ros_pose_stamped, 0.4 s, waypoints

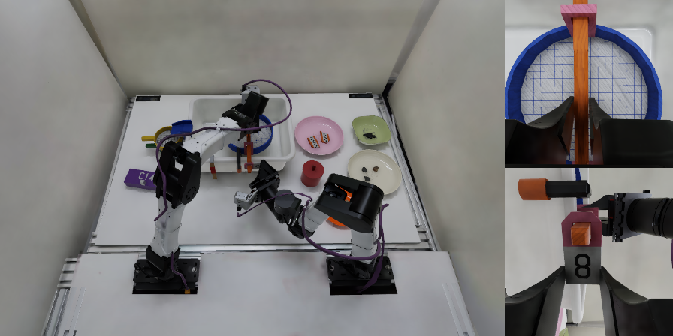R 305 0 138, 85 53 -2, 3 -1 100, 36. L 486 44 139, 76 1 -65, 2 -100 0, 14. Camera -201 36 959, 52 0 -85, -1 -100 0
right_pose: {position: {x: 0.3046, y: -0.0001, z: 0.1377}, orientation: {x: 0.355, y: 0.621, z: 0.614, w: 0.333}}
right_gripper: {position: 0.0356}
left_pose: {position: {x: 0.4859, y: 0.0440, z: 0.1386}, orientation: {x: -0.908, y: -0.008, z: -0.419, w: 0.002}}
left_gripper: {position: 0.0139}

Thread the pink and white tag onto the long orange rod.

right_pose: {position: {x: 0.3049, y: 0.0005, z: 0.1382}, orientation: {x: 0.355, y: 0.621, z: 0.615, w: 0.333}}
right_gripper: {position: 0.0748}
left_gripper: {position: 0.0460}
